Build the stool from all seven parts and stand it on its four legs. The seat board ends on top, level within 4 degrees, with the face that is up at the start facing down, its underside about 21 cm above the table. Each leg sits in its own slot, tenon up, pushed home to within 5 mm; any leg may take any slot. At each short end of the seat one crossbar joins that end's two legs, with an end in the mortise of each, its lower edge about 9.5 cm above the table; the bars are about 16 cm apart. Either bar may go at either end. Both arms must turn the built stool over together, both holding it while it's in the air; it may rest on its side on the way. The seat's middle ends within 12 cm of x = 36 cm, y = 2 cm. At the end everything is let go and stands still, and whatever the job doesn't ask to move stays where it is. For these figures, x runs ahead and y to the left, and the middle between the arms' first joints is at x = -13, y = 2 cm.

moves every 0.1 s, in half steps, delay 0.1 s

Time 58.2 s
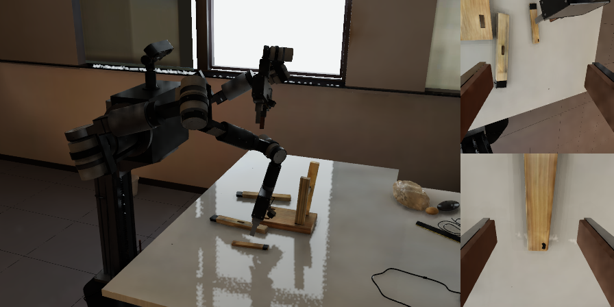C519 R521707633475597505478500402049e474591599 L528629693492583445472445422056e547584817

R511494496
R508496497
R504498499
hold
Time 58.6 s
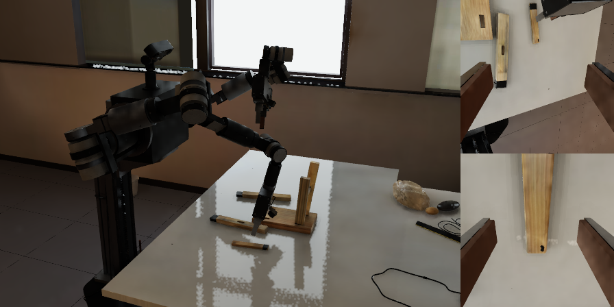C519 R522706632476597505478500403049e474588603 L528629693492583445472445422056e547584817

hold
hold
hold
hold
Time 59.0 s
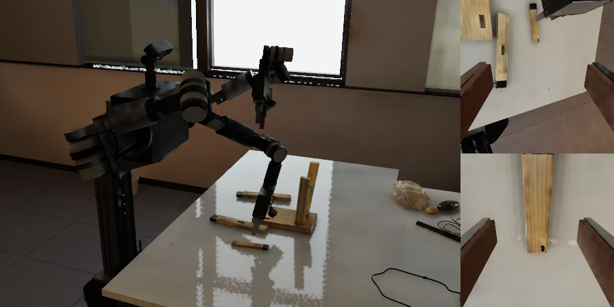C519 R523706632477597505477500403049e474587604 L528629693492583445472445422056e547584817

hold
hold
R497508499
R494516500499500503500
R490534501
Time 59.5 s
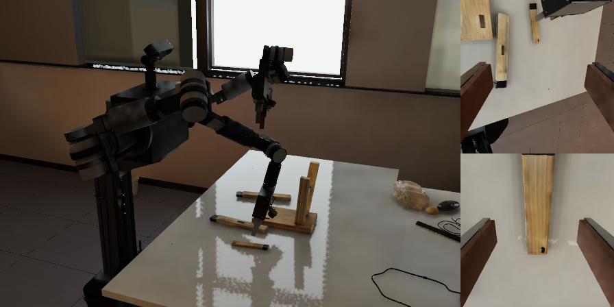C519 R522709632476597505477499403049e475589604 L528629693492583445472445422056e547584817

R489548504
R488546502e507528483
R488540502e505526479
R491530503
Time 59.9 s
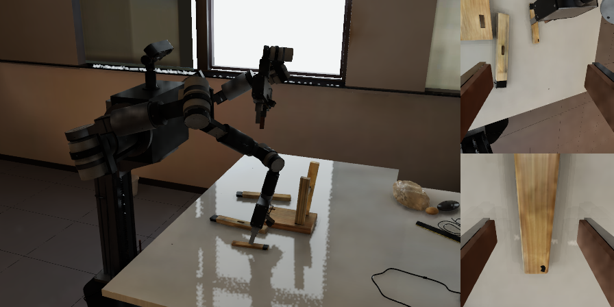C519 R520717633476597505478499403049e476593603 L528629693492583445472445422056e547584817

R492522501
R496516499
R498510501
R498506501e499508485
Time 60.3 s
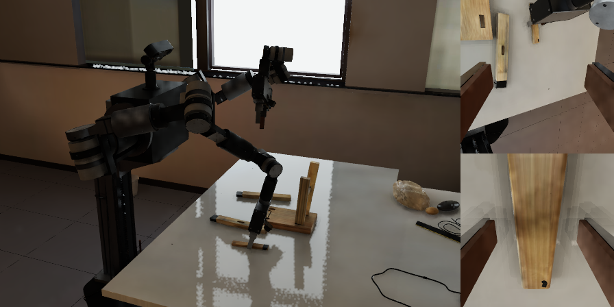C519 R519721633476597505478499403049e477596601 L528629693492583445472445422056e547584817

R498506501e498508484
R500504500502500499460
R500502500502500499460
R500502500500500500473
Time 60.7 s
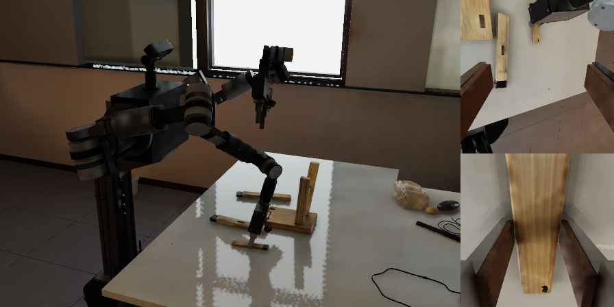C519 R519721633476597505478500403025e477597600 L528629693492583445472445422056e547584817

R500502500500500500476
R498500501500500500476
R498500501500500500476
hold
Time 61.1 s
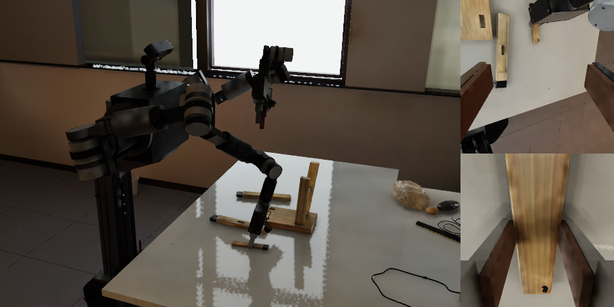C519 R519721633476597505478500403025e477597600 L528629693492583445472445422056e547584817

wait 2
R500496500
R500492500
R500472500
R500454500
R502438499499504498490
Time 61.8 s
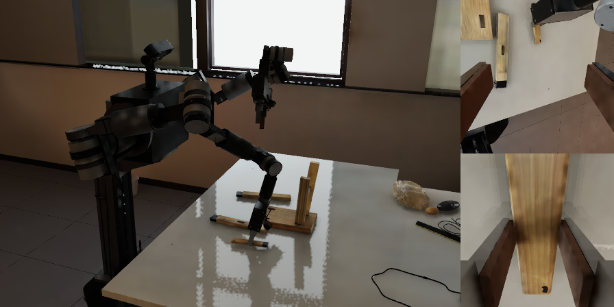C519 R519716633476597505478500403025e475593599 L528629693492583445472445422056e547584817

R502432499
R501428502500510500490e478460485
R499428504502516499490e475460483
R500436506501524497490
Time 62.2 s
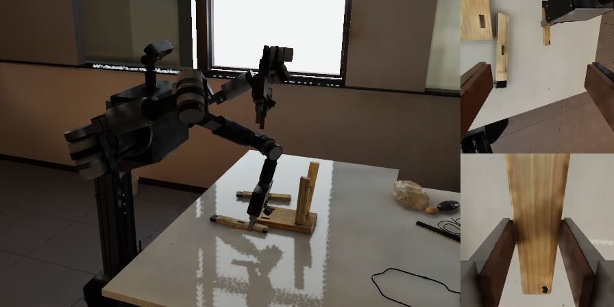C519 R519701634477597507470500405025e471584598 L528629693492583445472445422056e547584817

R500444506499532498490
R499466509501544497490
R498484513503554497490
R495492515503562501490
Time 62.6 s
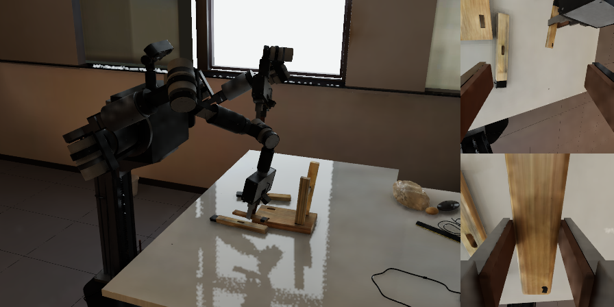C519 R518693636483597515441502420026e465576596 L528629693492583445472445422056e547584817

R493496517506570504490
R492500520509578507490
R494500524510586509490
R492498524514590514490
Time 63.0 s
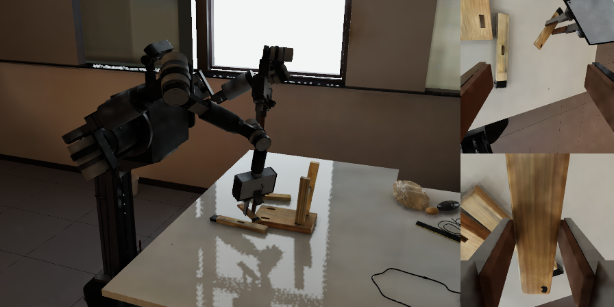C519 R517693641492595530405501469025e461571594 L528629693492583445472445422056e547584817

R490498525517592519490
R490498527521594524490
R490498525523592528490
R490500527526590531490
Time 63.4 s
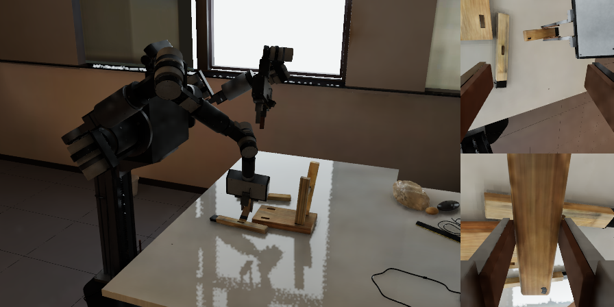C519 R515692648503588547410483539025e457567591 L528629693492583445472445422056e547584817

R490500527529588534490
R490500527533586539490
R489500527534582543490
R489500529540580545490
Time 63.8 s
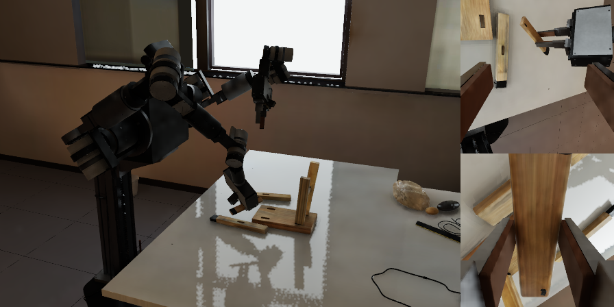C519 R514692654516577561462447576026e455568585 L528629693492583445472445422056e547584817

R491498529542576547490
R490500527544572552490
R491500529547570555490
R491500529550566557490
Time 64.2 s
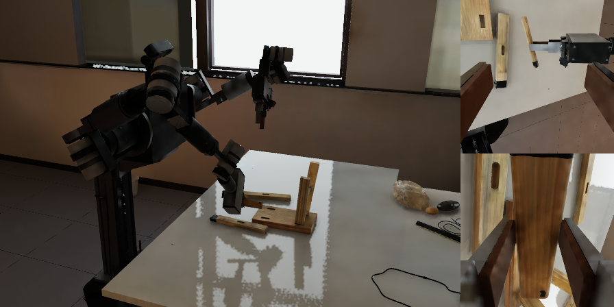C519 R512692660527562573529422556026e454577573 L528629693492583445472445422056e547584817

R490500527552562558490
R490500527552554558490
R492500524552548558490
R493500522549542555490
